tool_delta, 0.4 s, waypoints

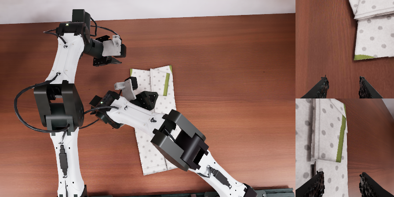R 3 824 339, 61 50 61, 64 -77 0, 35. L -122 803 490, 62 77 15, -6 23 -97, 31. Camera 895, -1 93 37, 100 1 0

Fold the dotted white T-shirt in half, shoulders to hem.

R506504505508505495494 L508505524493499491499
